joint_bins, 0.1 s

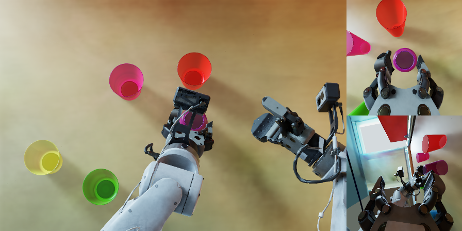R joints -91 -77 104 -100 12 12 60, 434 -185 200, 66 74 -10, -15 0 -99, 108. L joints 70 -94 -45 -88 88 25 -56, 440 -61 86, 64 -22 -74, -34 -94 -1, 62. Camera 226 -5 1174, 21 -1 -98, -5 -100 0

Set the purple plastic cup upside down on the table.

128 128 128 128 128 128 128 229 128 128 128 131 127 128 130 54
